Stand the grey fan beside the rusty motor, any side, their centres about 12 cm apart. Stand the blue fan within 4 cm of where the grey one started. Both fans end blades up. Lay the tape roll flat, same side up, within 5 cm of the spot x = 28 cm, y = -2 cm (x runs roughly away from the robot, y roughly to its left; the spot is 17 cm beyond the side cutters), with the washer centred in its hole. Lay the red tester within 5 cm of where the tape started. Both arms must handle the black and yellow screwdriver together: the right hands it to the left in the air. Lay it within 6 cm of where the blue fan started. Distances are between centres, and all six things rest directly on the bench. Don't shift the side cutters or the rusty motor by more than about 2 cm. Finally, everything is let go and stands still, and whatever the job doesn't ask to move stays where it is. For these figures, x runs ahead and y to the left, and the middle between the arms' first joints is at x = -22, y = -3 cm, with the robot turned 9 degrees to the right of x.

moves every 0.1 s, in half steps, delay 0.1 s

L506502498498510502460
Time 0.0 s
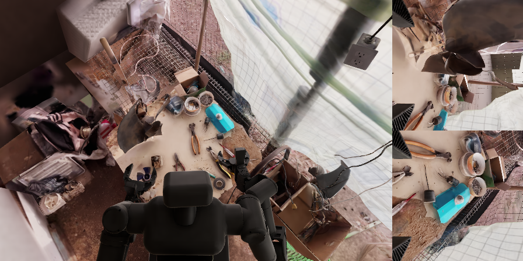C567 R548794349488559580599503513108e579777228 L437790328515523596599503484108e422740188

L512502497494520504460
L520504495489542513460e386474527
L530504492485558517460e357470545
L535506488483572521471
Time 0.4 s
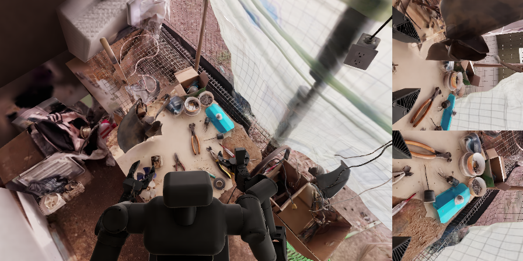C567 R548794349488559580599503513108e579777228 L442792326539533586590506457063e406738194

L533506488483576521482
L532504492483576523491
L530504496486576525500
L540506493486574527500
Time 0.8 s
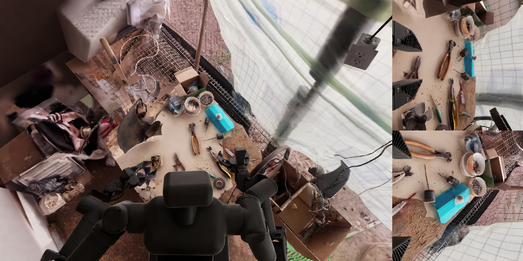C567 R548794349488559580599503513108e579777228 L449794322569549553558507419045e382735211

L546512493484572529500
L569522486484566535500
L583532481489558543500
L602542465493544551500
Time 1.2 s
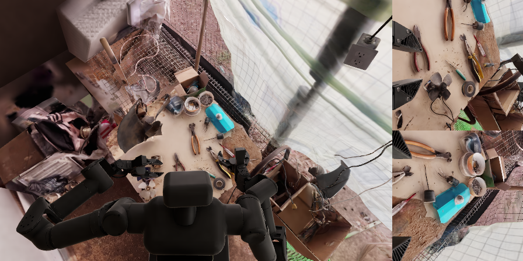C567 R548794349488559580599503513108e579777228 L464799320570571507508502400045e367723259

L610554461498532558500e633322858
L609558455500528558500e694378812
L613556451501528552500e733432756
L590538460500522536500e691472660
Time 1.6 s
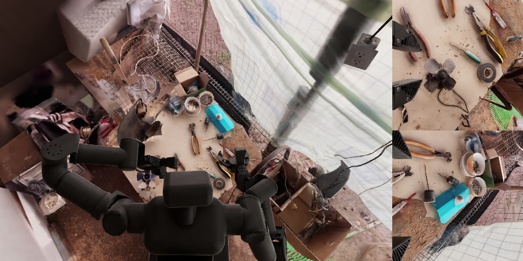C567 R548794349488559580599503513108e579777228 L481808315542591498493501400045e383700307

L559520476501514518500e619494576
L522508497500504506500
L506504498
hold
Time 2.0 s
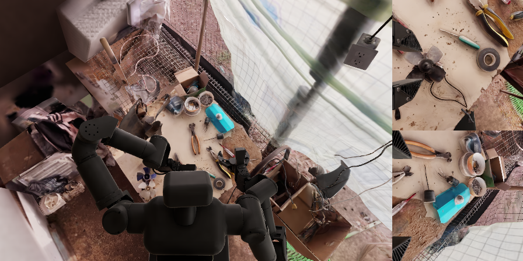C567 R548794349488559580599503513108e579777228 L488810312535594496487500401045e404698324

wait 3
L504512500
L508522499
L512542495
L516556495
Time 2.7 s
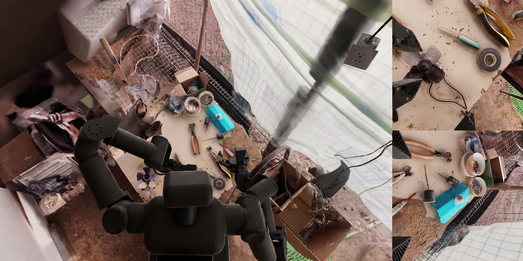C567 R548794349488559580599503513108e579777228 L490815312535594496487501401045e406701325

L513552491
L512538493
L508526495
L506520498
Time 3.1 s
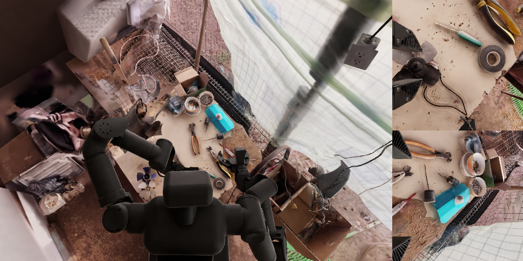C567 R548794349488559580599503513108e579777228 L492822311535594496487500401045e410707328

L504512498500500502468
L502504500500500500468
L500500498500500500475
L500500500500500500485
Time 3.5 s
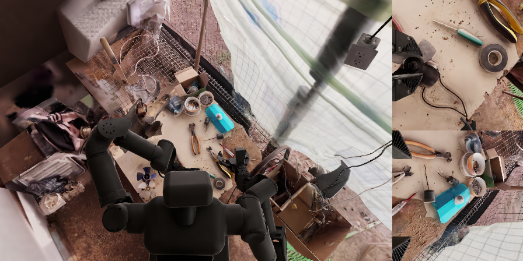C567 R548794349488559580599503513108e579777228 L492824311534594496487500401028e412709328

L502500498500500500485
L502500498500500500485
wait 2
L500492498502500502490
L500484500504500504490
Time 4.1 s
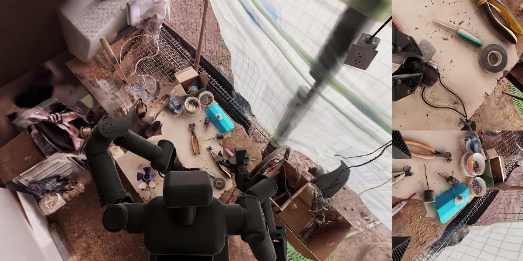C567 R548794349488559580599503513108e579777228 L492824311534594496488501401029e412708329

L500464502512500503490
L501446508518498501490
L487452509512496501490
L473464516508492503490
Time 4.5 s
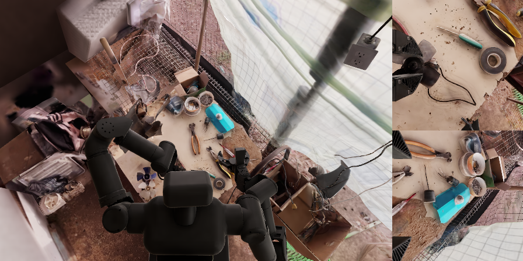C567 R548794349488559580599503513108e579777228 L491818311531595503489507401029e412704328

L461480523506490504490
L459488523504490500490
L453494523504490500490
L453496521504490498490
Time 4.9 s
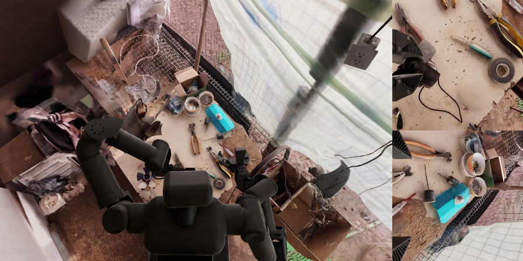C567 R548794349488559580599503513108e579777228 L483814314529595508496510401029e405701325

L455496519502490498490
L453496519502490498490
L455494521504490498490
L453494521504488498490
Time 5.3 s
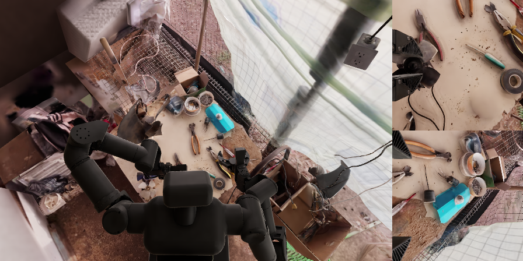C567 R548794349488559580599503513108e579777228 L472814318530595512504511401029e393700318

L455500521504490502490
L457504521504490506490
L471518516500492498490
L483532513493492492490
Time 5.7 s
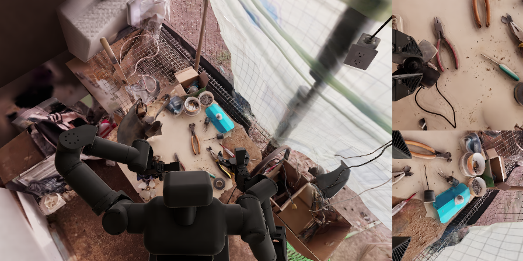C567 R548794349488559580599503513108e579777228 L465816321528595515510513401029e386702312

L490536505488494493490
L496532502488498493490
L498524506492498495490
L498518504
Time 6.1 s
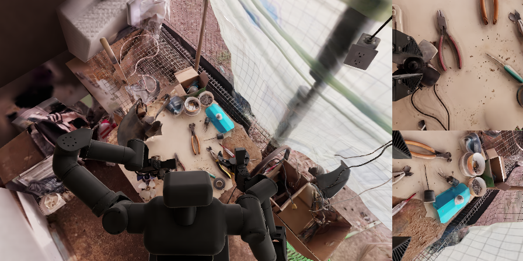C567 R548794349488559580599503513108e579777228 L463822321532594507513504401029e383705310

L502508504498500498516
L502502504500500500516
L500500506502500500514
L500500502500500500506
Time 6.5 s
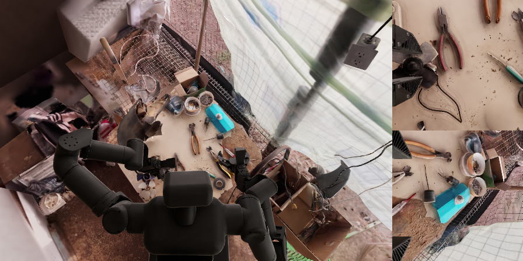C567 R548794349488559580599503513108e579777228 L463824322533594507513503401042e383706310

hold
hold
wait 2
L498484500
L496470500
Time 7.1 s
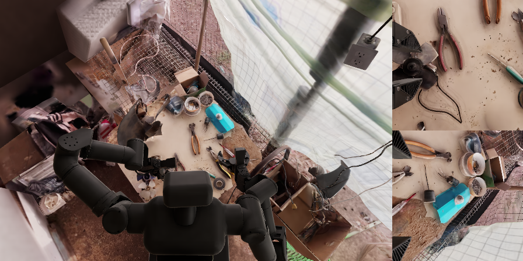C567 R548794349488559580599503513108e579777228 L463823321533594507513502401043e383705310

L484452501502502506540
L472442502501506514540
L444458504500514534535
L418482507499518552517
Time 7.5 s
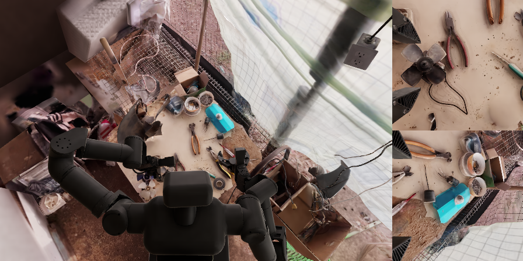C567 R548794349488559580599503513108e579777228 L457815320524597504510502401076e384699309

L414492508498520556506
L418494509497520552500
L442496508500514538500
L464498506500508524500
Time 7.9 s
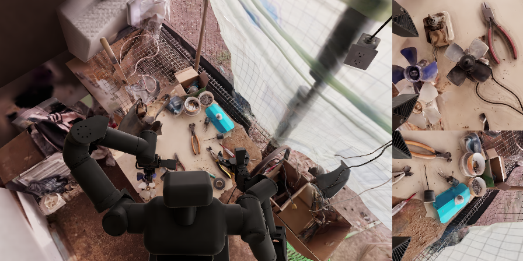C567 R548794349488559580599503513108e579777228 L440813321485599501496501400087e401689319

L482500501499504510500
L494500500
hold
hold
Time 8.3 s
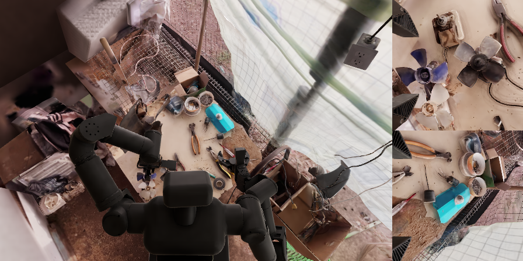C567 R548794349488559580599503513108e579777228 L438813321481598501494500400087e405689322

hold
L496510500498500502494
L492520501496498502494
L488540501492494503495
L486554499490494503500
L488550497494496502500
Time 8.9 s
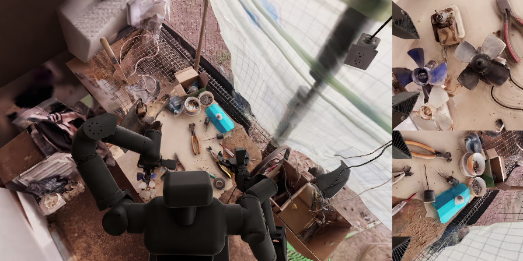C567 R548794349488559580599503513108e579777228 L436818321480598497496496400082e406692323

L490536495
L494526498
L496522498
L496520500
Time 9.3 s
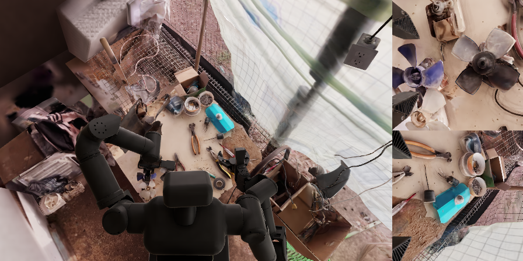C567 R548794349488559580599503513108e579777228 L434825321479598495498495400082e406698325

L496518500
L498512500500500500474
L500506500500500500474
L500502502500500500480
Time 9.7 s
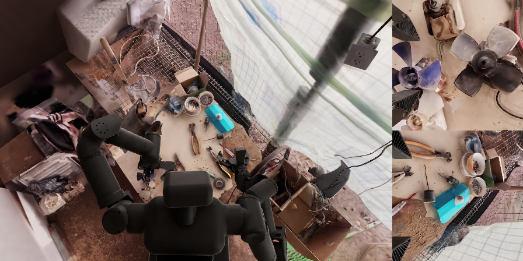C567 R548794349488559580599503513108e579777228 L434828321479598495498494400071e406700325

L500502502500500500486
L500502502500500500486
L500502502500500500486
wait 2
L495500508
L489498517
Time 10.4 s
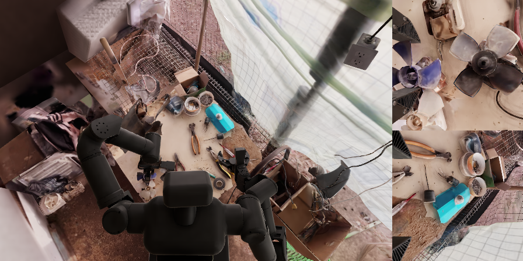C567 R548794349488559580599503513108e579777228 L434828321479598494498494400071e406700325

L482496527
L476494534
L478492533
L480490529
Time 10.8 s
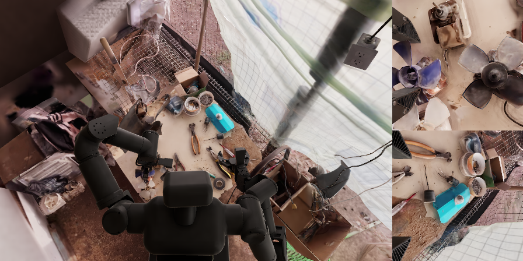C567 R548794349488559580599503513108e579777228 L430828326479598494497494400071e404697324

L487472521
L493454512
L498430506
L500414504
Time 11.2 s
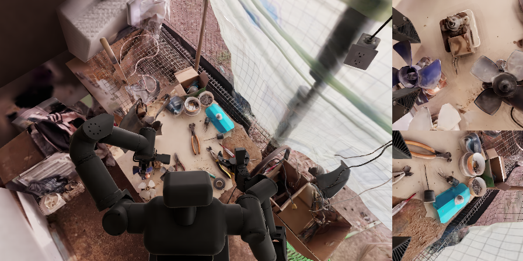C567 R548794349488559580599503513108e579777228 L428822328479598494498493400071e402692321

L510412503504496498490
L520420503504492500490
L546450493502478500490
L569476490502468500490
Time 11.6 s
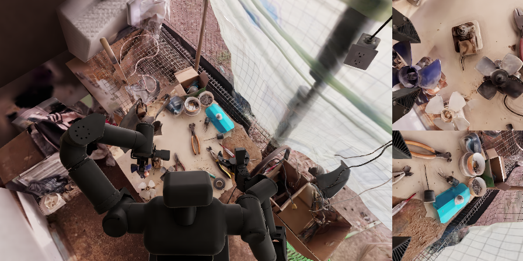C567 R548794349488559580599503513108e579777228 L432805326479598493507494400071e404682317

L593494482502456498490
L608502473500446500490
L614506473500444500490
L613506475502444500490
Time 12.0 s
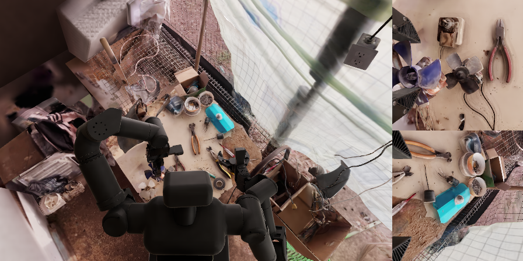C567 R548794349488559580599503513108e579777228 L450805321483598487539494408071e415682322

L610506471502442500490e555512518
L610506469500442502490e539524518
L614506465498442500490
L614506465500444498490
